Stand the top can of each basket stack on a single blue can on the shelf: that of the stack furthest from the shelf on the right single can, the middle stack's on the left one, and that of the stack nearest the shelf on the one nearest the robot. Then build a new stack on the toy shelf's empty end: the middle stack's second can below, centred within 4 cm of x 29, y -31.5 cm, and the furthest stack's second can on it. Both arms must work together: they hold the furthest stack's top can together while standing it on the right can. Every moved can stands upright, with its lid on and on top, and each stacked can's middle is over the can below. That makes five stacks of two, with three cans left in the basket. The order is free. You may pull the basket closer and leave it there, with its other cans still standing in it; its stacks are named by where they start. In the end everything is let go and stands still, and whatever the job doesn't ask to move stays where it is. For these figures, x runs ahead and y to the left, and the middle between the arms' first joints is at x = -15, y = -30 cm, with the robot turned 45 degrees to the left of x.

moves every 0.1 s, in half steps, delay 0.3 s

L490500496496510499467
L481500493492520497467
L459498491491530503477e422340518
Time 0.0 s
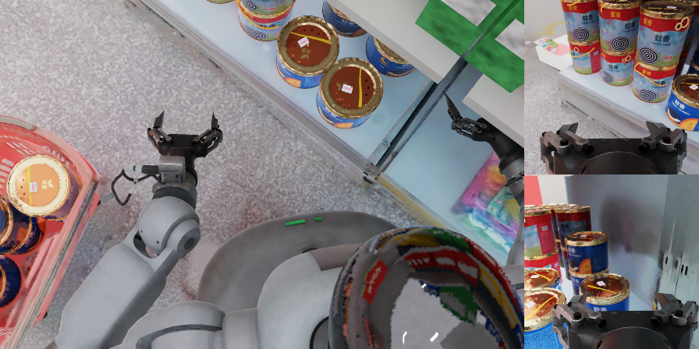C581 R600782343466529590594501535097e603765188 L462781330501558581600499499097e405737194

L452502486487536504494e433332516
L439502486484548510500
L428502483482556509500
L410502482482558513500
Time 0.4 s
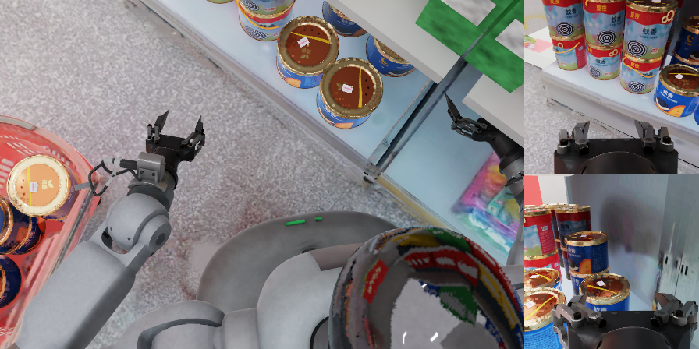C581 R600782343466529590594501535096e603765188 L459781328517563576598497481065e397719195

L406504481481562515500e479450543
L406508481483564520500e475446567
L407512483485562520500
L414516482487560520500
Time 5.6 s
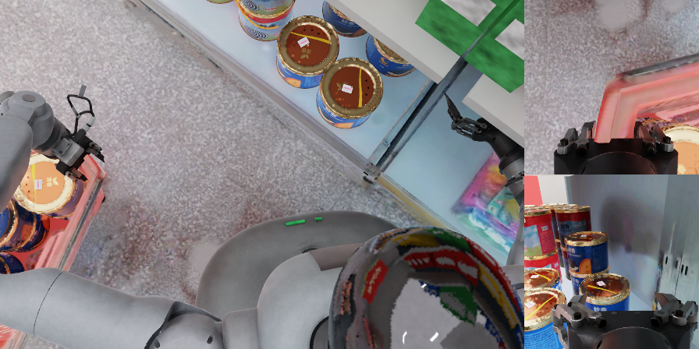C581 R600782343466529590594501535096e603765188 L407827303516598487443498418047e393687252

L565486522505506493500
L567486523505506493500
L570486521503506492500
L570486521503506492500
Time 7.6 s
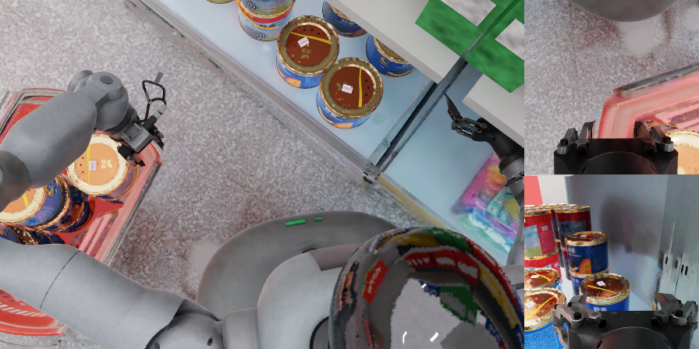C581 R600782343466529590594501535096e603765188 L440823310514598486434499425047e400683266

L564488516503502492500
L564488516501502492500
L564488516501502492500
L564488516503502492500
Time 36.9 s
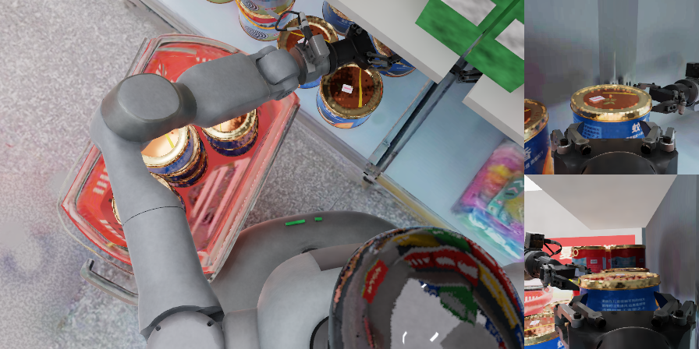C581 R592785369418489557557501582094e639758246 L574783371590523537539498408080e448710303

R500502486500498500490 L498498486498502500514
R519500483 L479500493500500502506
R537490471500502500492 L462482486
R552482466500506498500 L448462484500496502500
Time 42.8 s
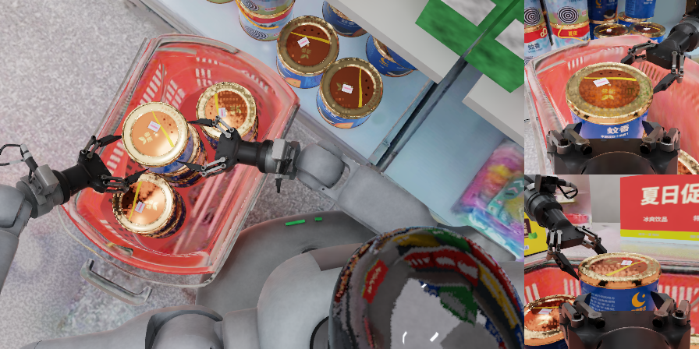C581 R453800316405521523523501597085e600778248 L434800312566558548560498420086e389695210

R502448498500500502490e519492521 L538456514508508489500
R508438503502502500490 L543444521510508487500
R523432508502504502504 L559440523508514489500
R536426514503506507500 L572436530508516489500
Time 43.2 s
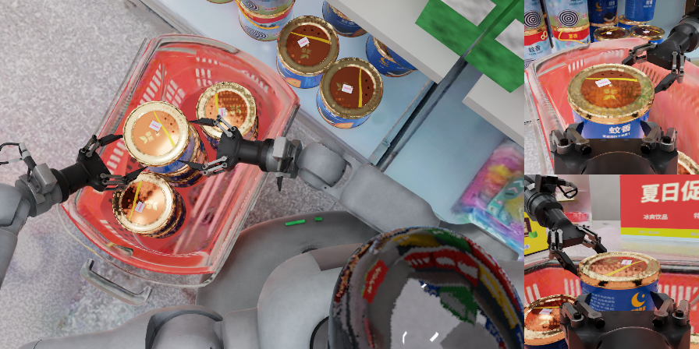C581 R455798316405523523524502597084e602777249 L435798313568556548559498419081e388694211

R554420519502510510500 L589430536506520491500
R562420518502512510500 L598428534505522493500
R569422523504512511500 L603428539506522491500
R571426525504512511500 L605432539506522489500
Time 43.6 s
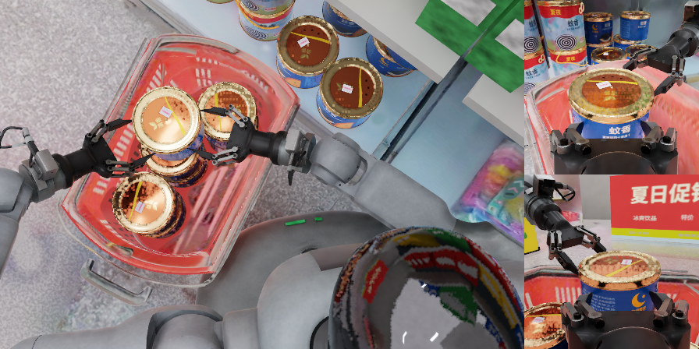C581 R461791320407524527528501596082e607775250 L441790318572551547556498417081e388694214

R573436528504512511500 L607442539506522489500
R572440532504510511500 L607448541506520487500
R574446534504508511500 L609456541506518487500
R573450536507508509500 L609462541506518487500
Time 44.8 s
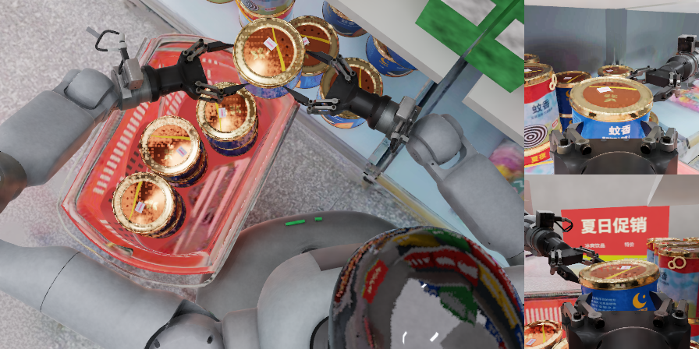C581 R514771347414509551551501586082e632765237 L493771350590530531533497406082e400687266

R534504544497496493500e499498530 L575500540504508486500
R524504538495496493500e495500532 L566498533504508488500
R512500528497496495500 L555496523504506490500
R505496519498496498500 L548492516504506490500
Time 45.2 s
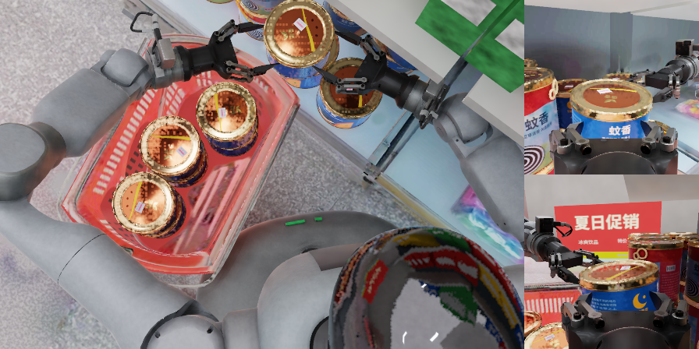C581 R526774358415511552552501585082e636762241 L506774361592524530532497405082e408696278

R497494506 L540490500503508492500
R488492496 L532486491503508496500
R485490492 L528484486503508496500
R485490490 L528486486503506496500
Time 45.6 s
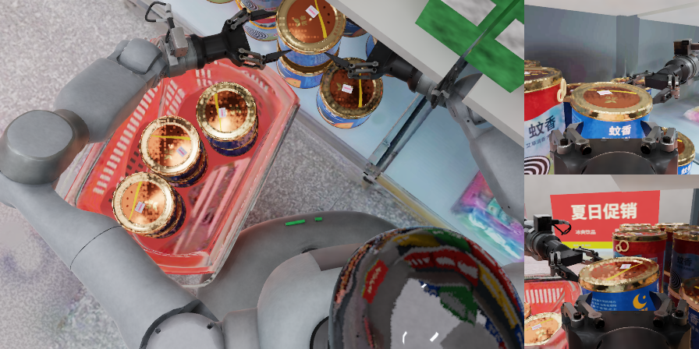C581 R533776366416518551552501585082e636761246 L512776369593519530531497405082e415703284

R485490490 L529486484501506496500
R485490490 L529486484501506496500
R483490489 L527486484501508496500
R483490489 L527486484501508496500
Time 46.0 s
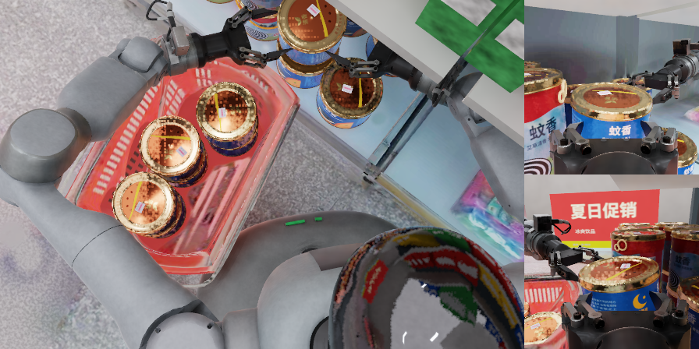C581 R533777366416518551552501585081e636761247 L513776369594518530531498405082e416703285

R483490489 L527486484501506496500
R485490492 L528486486501506496500
R485490490 L529488484501506496500
R483490489 L529488484501506496500
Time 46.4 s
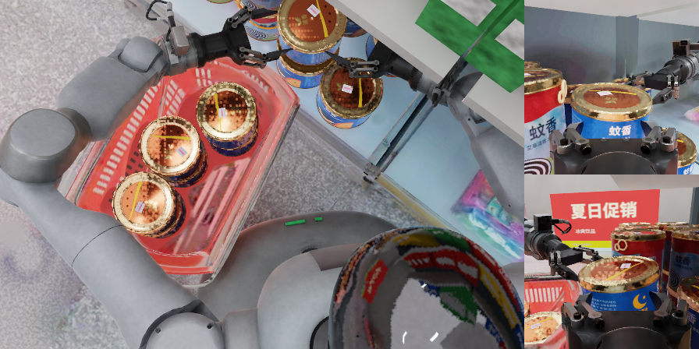C581 R533777366416518551552501585081e636761247 L513776369594518530531497405082e416703285

R483488489 L529488484501506496500
R485504490 L529502484501506496500
R486518488 L531516483501506496500
R486526488 L529524482500508498500
R486522488 L529520482500508498500
R483514489 L529512484501506496500
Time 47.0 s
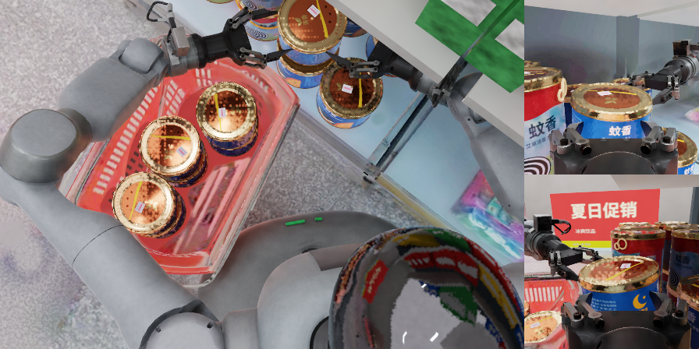C581 R533778366416518551552500586081e636761247 L513778369594518530531497405082e416704285

R483510489 L527508484501506496500
R485506492502498502500 L525502486500506498500
R489506492500498500500 L520500487500506498500
R489504490 L521498485500506498500
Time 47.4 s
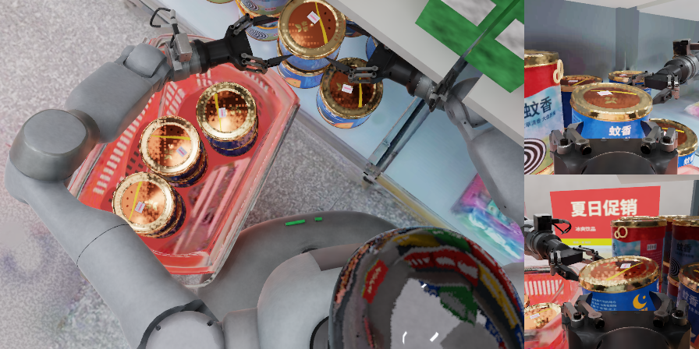C581 R534784366416518551552501586081e635762246 L513784368594518530531497405082e418708286

R487502490 L521498485
R487500490 L521498485
R487500490 L521498485
R487500490 L521498485
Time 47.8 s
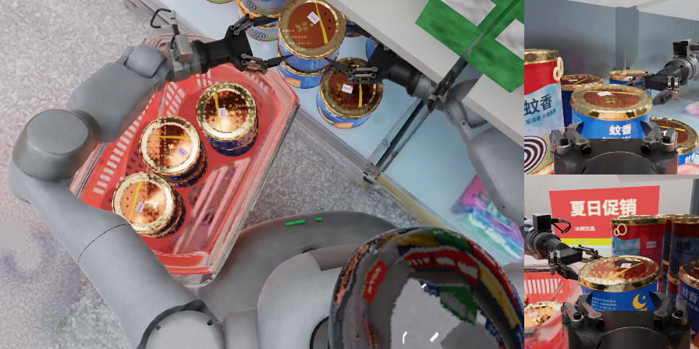C581 R534785366416518551552500585081e634762246 L513784369594518530531498405081e418709286

R487498490 L521498485
R487498490 L521498485
R487498490 L521498485
R504500488500500500514 L502496488500504500504
R520502487 L483496491500502500500
R527474484500502502500 L463490490500498502500
R529450480502504502492 L447484492
R496436459509514509490 L433490487497486508500
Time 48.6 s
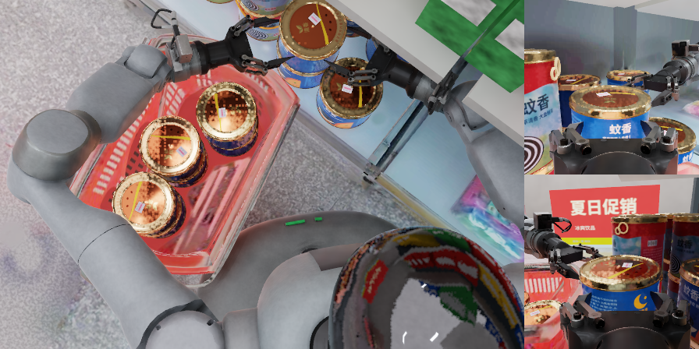C581 R534785364416518551552501585088e635762244 L513784367594518529530497405083e418708286

R469438442513524518492 L422502484494474513500
R440440420518528525500 L411506476491472517500
R434438419520532525500 L414508470489472519500
R421452423515522521500 L428510458489494519500
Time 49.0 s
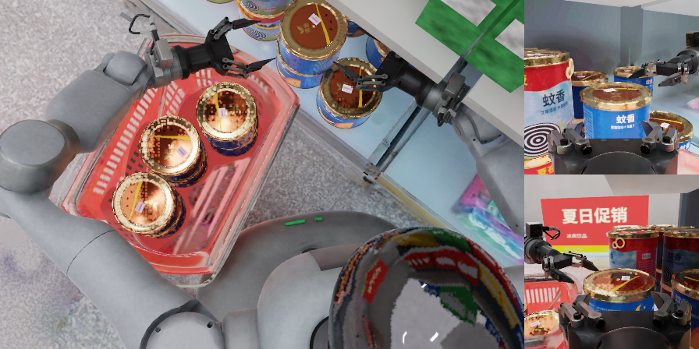C581 R537777359420512559559500581085e637760235 L500783366590523537538498407085e411703279

R413466434508512513500e422532431 L447514439489518519500e477478464
R431486463501502504500e446524469 L469514453493532517500e497492495
R448500484494494499500 L489510464496540512500
R446508498493490493500 L495516465498544510500
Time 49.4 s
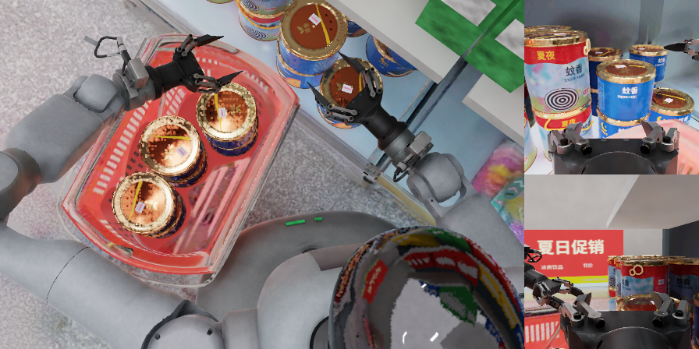C581 R524768345432494573573499568084e627766216 L484786358582538542547497412085e401694269

R430512493493488493500 L484524461500542512500
R400518490495488495500 L461536453499536518500
R378526489493490495500 L452540448499530518500
R364526487494490497500 L439542448499522518500
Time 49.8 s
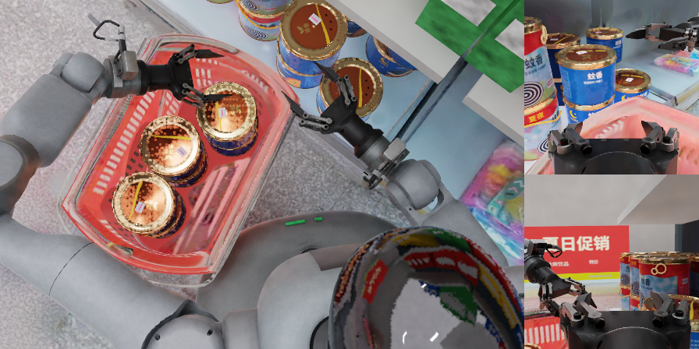C581 R512769341429499570570501571084e619770216 L482789348587547515518497402085e403693272

R362524486496492497500 L435542451501516518500
R365536483496494497500 L427538450503516521500e480502473
R364538475496494499500 L421536449503516523500e479502468
R382552465494498497500e446512534 L420524455504520527500
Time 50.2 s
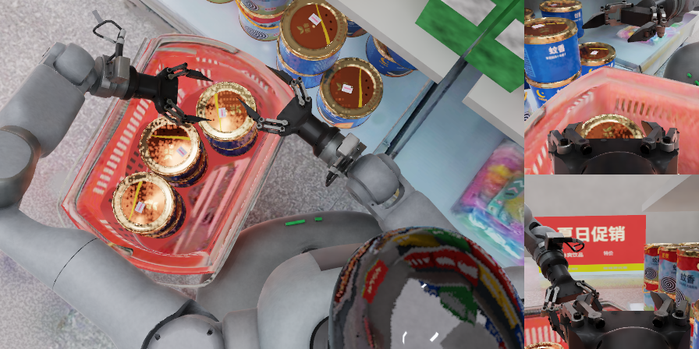C581 R488773340425504565566500576084e607776224 L473798336581558496497498400085e405693274

R400560456e461506530 L414516456505524531500
R429570446497500495500 L418500471509524534500
R452574444497502495500 L421496473509524534500
R469562453496504497500e494500499 L440490480510522526500
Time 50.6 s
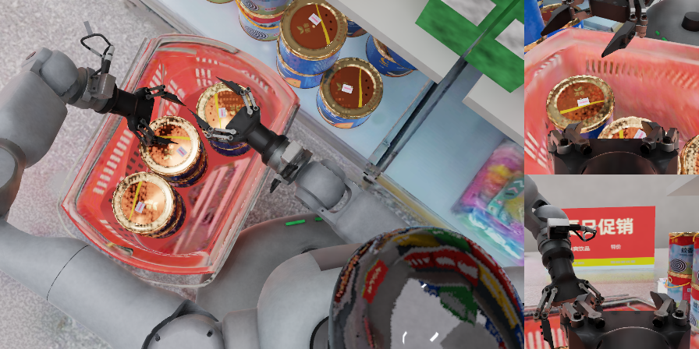C581 R464782336424506565565501576084e594780230 L455806325567573487483498402085e402691269

R476556460e502500512 L448492482509518522500e485484469
R481540469498500498500 L462496484505514517500e484492471
R488536476 L475494492506510511500
R492516487e502500510 L490494498503506507500
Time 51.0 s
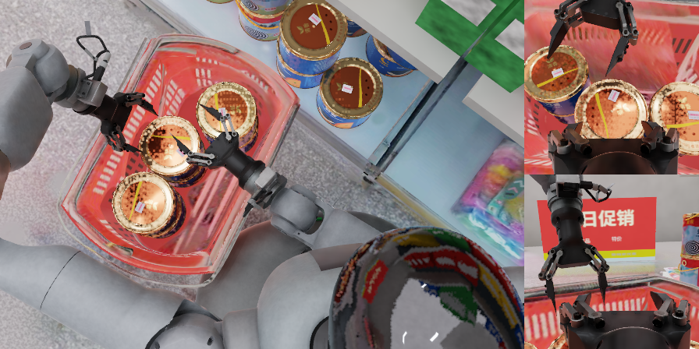C581 R455794326426509566567501575084e590780230 L439806319546587483467499406085e399684265

R497508493e506500515
hold
hold
hold
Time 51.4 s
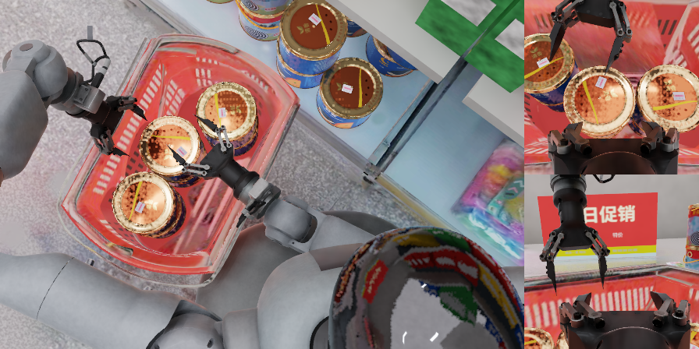C581 R453800323426510566567502574084e589780231 L434806318538591483461499408085e397683261

hold
R501508494497500493500 L500504502502500500500
R502512488492500489500 L499508504503500505500
R503512480488500488500 L497514506503500507500
R504516474486500486500e514498514 L499516508503502507500
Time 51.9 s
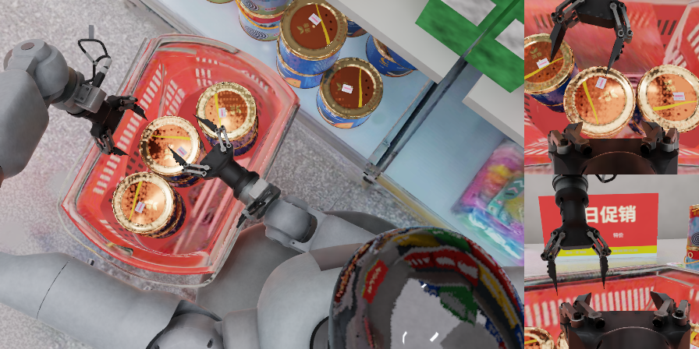C581 R453800322426511566567501575084e590780232 L434806318538591483461499408085e398682261

R505520470483502481500e513498520 L498518510505502509500
R501506482492500489500e510498524 L499512504e502504502
R499504480491498491500 L502512502501500504500
R508522477485500481500 L497518508503500509500
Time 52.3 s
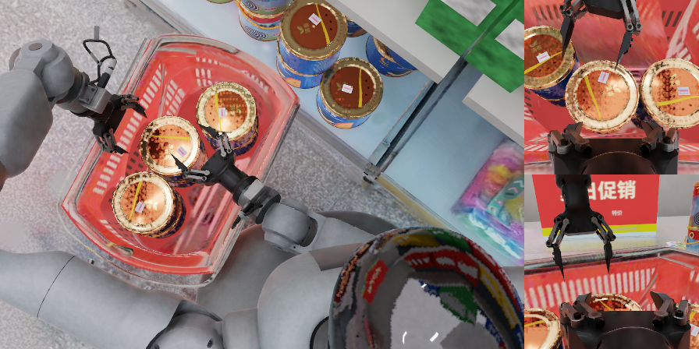C581 R454806319429527565568501574084e591780233 L433809320533593485461499408085e398682262

R501508482490500488500e499500516 L501512506e503502507
R497506481489500490500e496500524 L501512504503502505500
R502508488493500491500e502498527 L497510504e501502504
R499512480489500490500 L501516504501500504500
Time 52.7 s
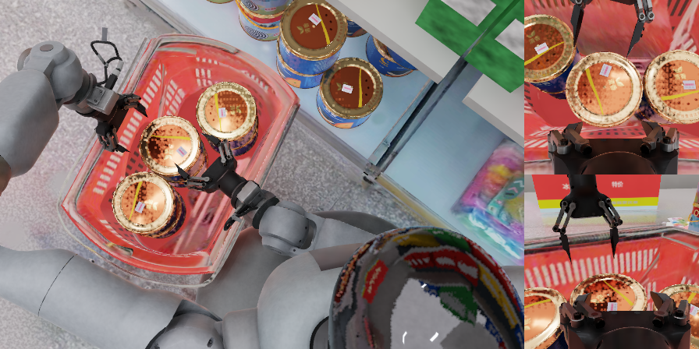C581 R455809315432540562568500574084e592780235 L433811321529595487460499408085e399683263

R500508488493500491500e497498520 L499512504e505502509
R499510484490500488500 L499516506503502507500
R503530478486500484500 L494532509505502509500
R502542474484500485500 L501544506503502507500
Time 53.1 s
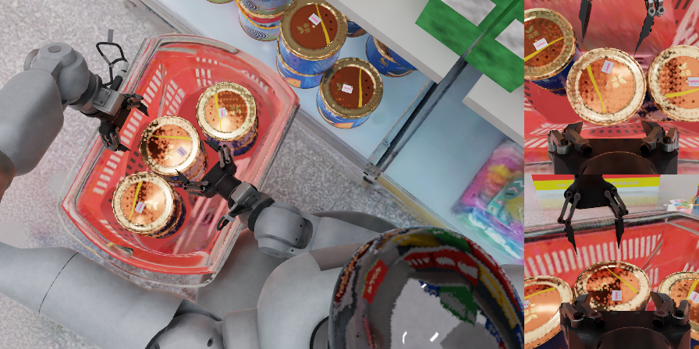C581 R456813312436549559568500573084e591780239 L433814322526596488460499408085e399683265

R498550488489500492500e494496536 L502550498
R495550503e503494555 L503552496
R494540511 L507540493
R491532507 L509526493
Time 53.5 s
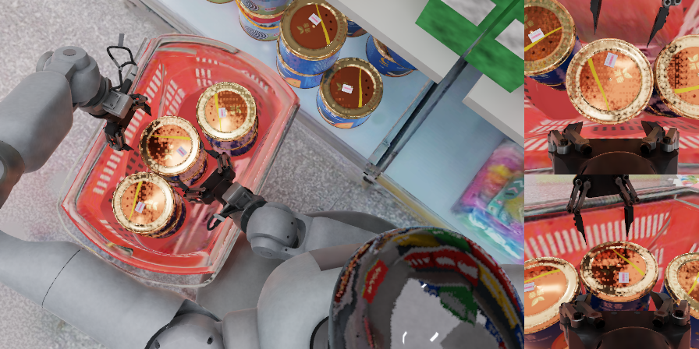C581 R456820307442561554568500573084e588780241 L433820323521597490459500409085e401685268

R484506510e493492541 L515512492
R486490510502500502500e498490550 L520506487498502498500
R490484511 L523504485497504495500
R490482513506500503500 L526504478495504493500
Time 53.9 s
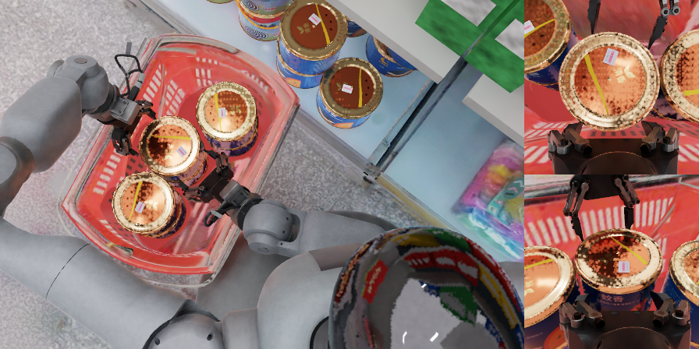C581 R455827309442562553568501573084e588779248 L435827322521597490460500408085e403688270

R490482513 L523504479495504495500
R492482513e499494522 L522504479495504495500
R492480513e499494522 L523504479495504495500
R492480513 L523504481495504495500
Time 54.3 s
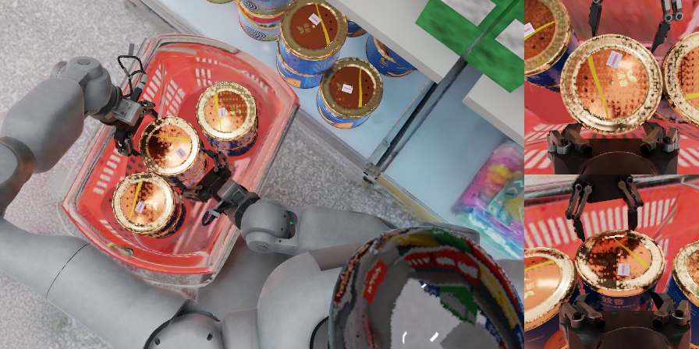C581 R454827309442562553568500573085e588778254 L436827322521597491460500409086e403688270

R492480513 L523504481497504495500
R492480513 L521504481497504495500
R492480511 L522504479497502495500
R492480513 L521504481495502495500
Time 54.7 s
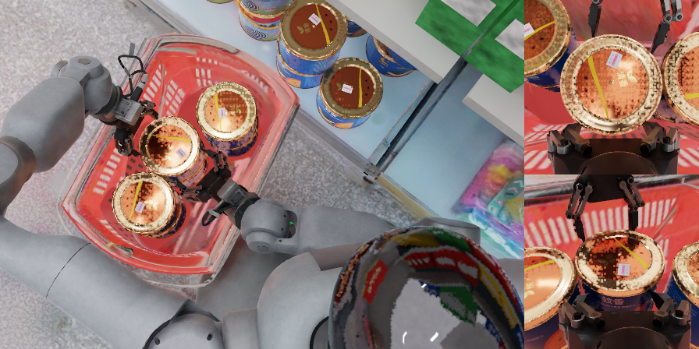C581 R454827309442562553568500574086e588778256 L436827322521597490459499409086e403688271

R492480513 L521504481495504495500
R492480513 L521504481497504495500
R490480513 L521504481497504495500
R490480513 L521504481497504495500
R492480513 L521504481495504495500
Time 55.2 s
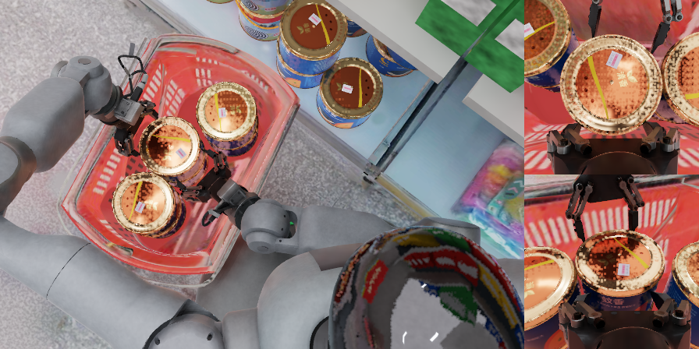C581 R454827309442562553568500574086e588778256 L436827322521597490459499409086e403688271

R492480513 L521504481495504495500
R490480513 L521504481497502495500
R490480513 L521504481497502495500
R492480513 L521504481497502495500
R492480513 L521504481497504495500
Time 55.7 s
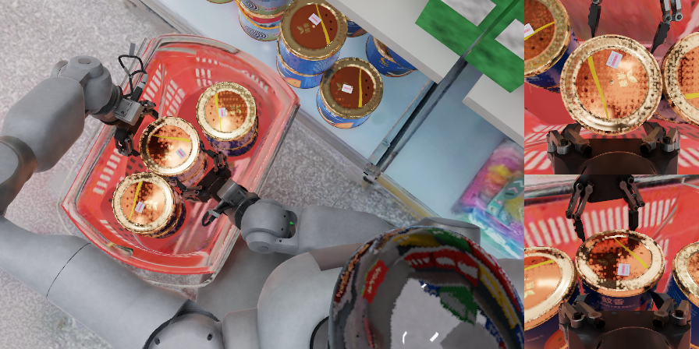C581 R454827309442562553568500574086e588778256 L436827322521597490459499409086e403688271

R490480513 L521504481497504495500
R490476515503502505492 L528504476495504493492
R487472518503502507492 L533506473493504493492
R484462522505500509492 L532496479493502491492
R483450528508498511490e510484550 L531486483493500491490
R485436534512494516490e522478564 L530472489495498491490
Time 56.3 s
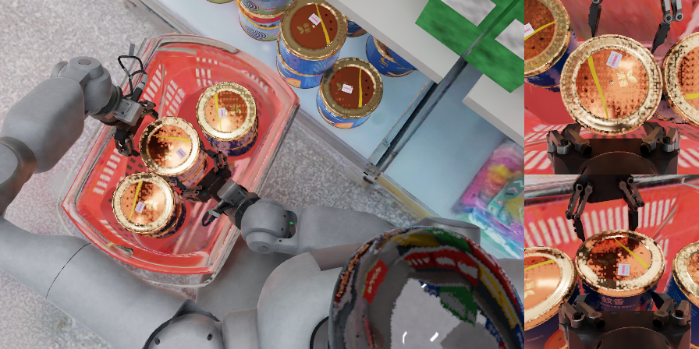C581 R454827309442562553568500574086e589777256 L436827322521597490459500409086e403688270

R486424538517492519490 L530464492496496489504
R487424530519490521490 L529464484494492489500
R486422526519486523490 L529462480495490491500
R488418522520484527504 L529454480495488491500
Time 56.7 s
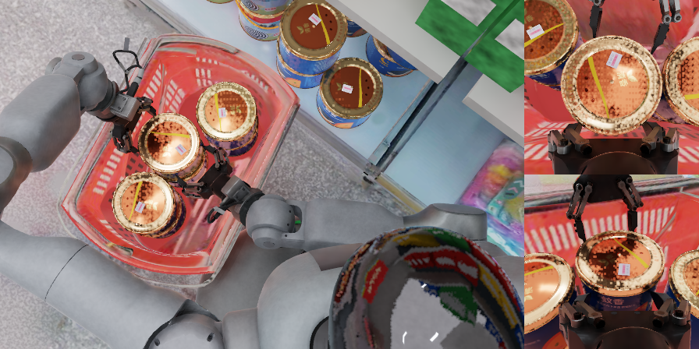C581 R454824311438558553565501576085e592775263 L436823324523597491463500407084e402687269

R489414520521482532500 L532448479496488489500
R489416517521482534500 L532448477496486489500
R490420515521480532500 L532448477497486491500
R490424511519480531500 L532448477497486491500
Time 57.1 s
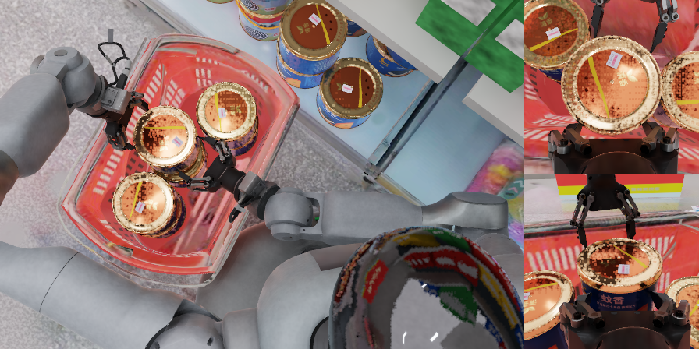C581 R454814314425542551557501582084e601771268 L434815324525597492473499404084e399683263

R491428509517480531500 L532448477498488490500
R489430506515480531500 L532448479498486490500
R489432506515480531500 L532448479497486491500e488484458
R493434505513482532500 L535444481499488492500e490484460
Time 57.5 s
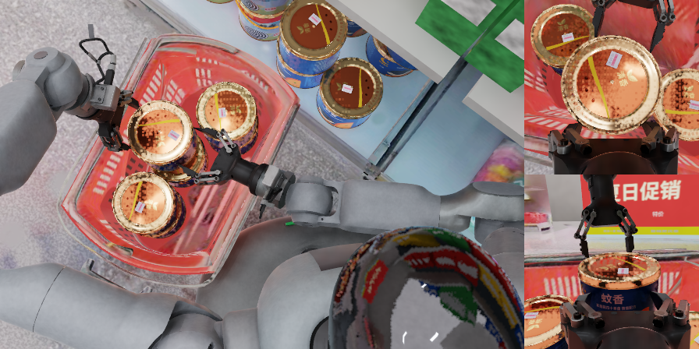C581 R454803315412520543544501590083e608767272 L433805322527596496487499401084e395680254

R497434504511482532500 L539442484500488490500
R503440505510484528500 L545446487500490490500
R505444505508488524500e493506495 L548450489500492490500
R506452503507490519500e494510489 L548458491500496490500
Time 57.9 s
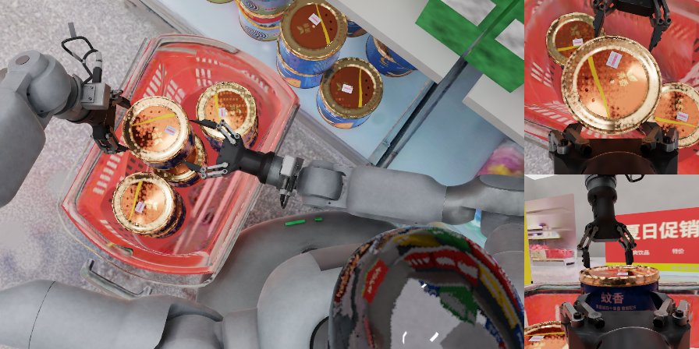C581 R455793316405497532532502595083e610765274 L433795320528596499500499400084e392678245

R506458501505492517500 L546462491500498490500
R498470498502496510500 L538474492501500492500
R490480496 L531486493501504494500
R488484496 L530492492499504494500
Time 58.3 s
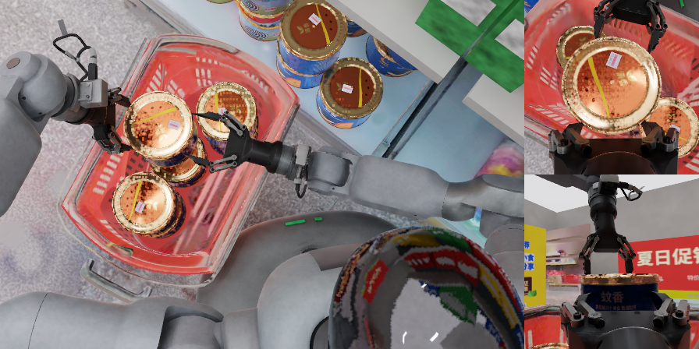C581 R458786317405483524524501597083e610766273 L436788319530595501507499400083e391678239

R488484496 L530492492499504494500
R488484496 L530492492499504494500
R488484496 L530492492499504494500
R488484496 L530492492499504494500
R488484496 L530492492499504494500
R496476497501498506500 L537486494499504494500
R503470496502496510500 L544478493499504492500
R512460498504496513500 L552468494500502490500
R516458499502494512500e503510478 L554464492500500490500
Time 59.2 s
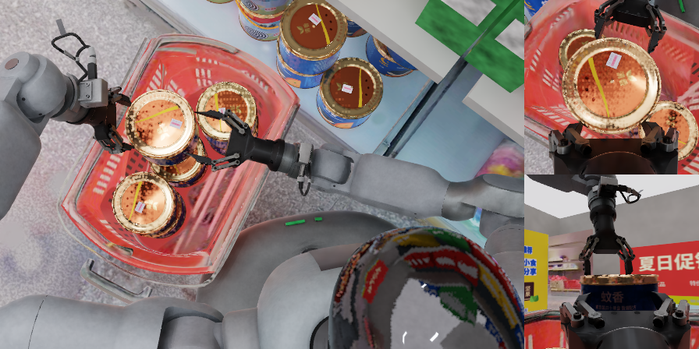C581 R459784317405479523523501597083e611766273 L437785319531595502509499400083e390678238

R524456500502496512500e507512469 L562462494500502490500
R528454500504498515500 L567460496500504490500
R532452501504500515500 L569460499500506490500
R535456499502500512500 L569462497500506490500
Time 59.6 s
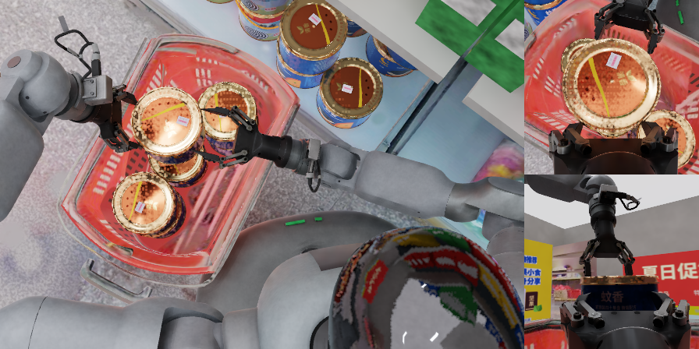C581 R463780318406474520521501598083e612766272 L440782319532595503511499401083e390678237

R537458498502500510500e518510460 L572466495499506492500
R537458498503500509500e518512450 L574468495499508492500
R538458500503502507500 L573468497502510490500
R538458500503502507500 L573468497502510490500
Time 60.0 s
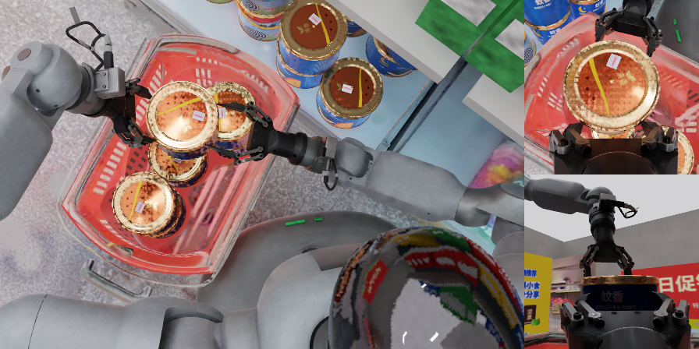C581 R471775319408466520521502598083e616766268 L449775321535594503511499401083e391676238

R539462496503504507500e523502459 L574472495500510490500
R541464496501504506500e520506449 L574474495497510491500
R541464498501504504500 L574476495497510491500
R540462500503506505500 L573474497500512490500
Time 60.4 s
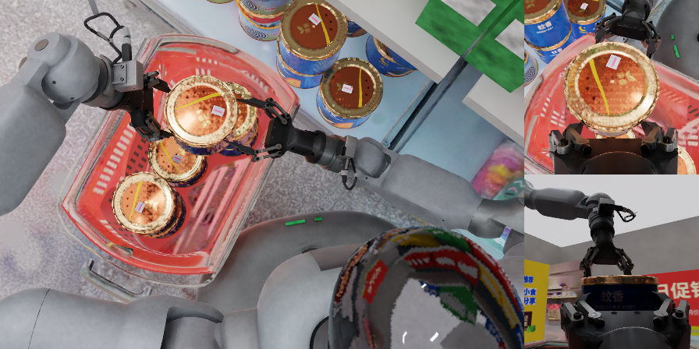C581 R482769320410463523524502597083e623766260 L460770322538592503508500400082e392673242

R541466496501506504500e523496459 L572476495500512490500
R541468496502506502500e520498450 L574476495497512491500
R542466501502506502500 L574474495499512492500
R542466501504504503500 L574474495500510490500
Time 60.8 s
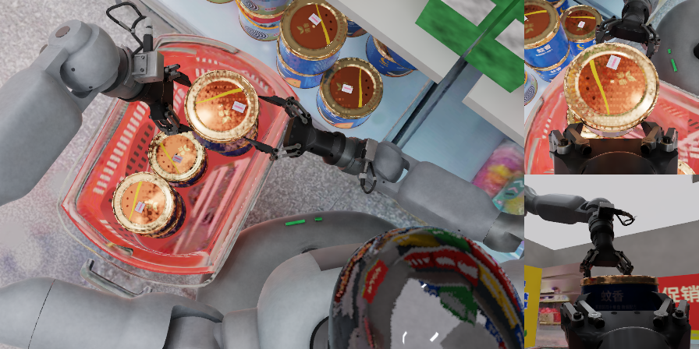C581 R492766320412461527528502596083e629765252 L469766324541591501504499400082e395670248

R543470499502504502500e519492458 L572478493498512490500
R543470499502506502500e514496450 L572478493497512491500e524478538
R543468499502508502500 L572476495498512490500e525478536
R542466501502506500500 L572476495498512490500
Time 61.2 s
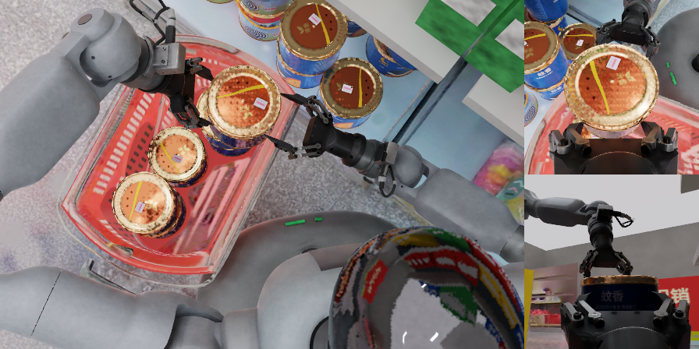C581 R502762321413461531533502595083e634762245 L480763326544590499499500400082e398667254

R543470499502506500500 L572478493498512490500
R545470499502506500500e510492451 L574478493498512488500
R543472497502506500500e505496442 L572478491498512488500
R545470499502508502500 L572476491498512488500
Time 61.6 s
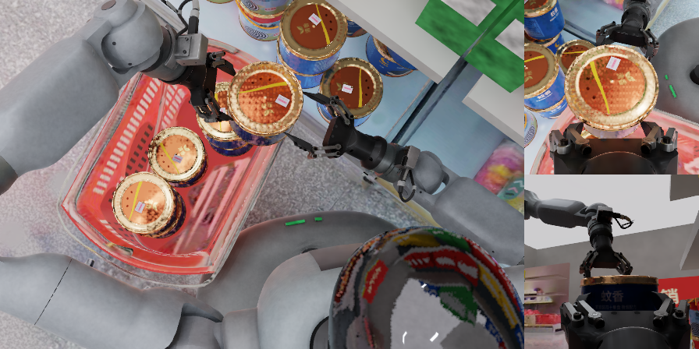C581 R510760321414462535537502593083e639760238 L488760327546589496494499400082e402664260

R545470499502506500500 L574476491498512488500
R545472497502506500500 L575480489496512485500
R545474495502506498500e506486448 L575480487496512485500
R544478493500506498500e499490439 L573482485496512485500
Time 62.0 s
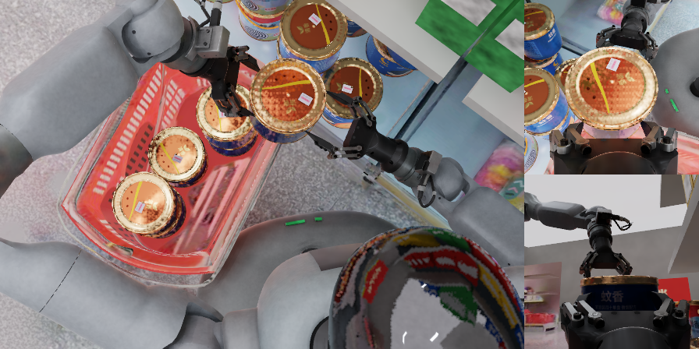C581 R522757321416463540542502591083e643756228 L500757328550586493488499401082e406663267

R546476493500508498500 L573480483497512483500
R546476493500506498500 L573482483495512481500
R544480489501506496500e509474453 L574484479495512479500
R543484486499506496500e499480441 L572486477495512479500
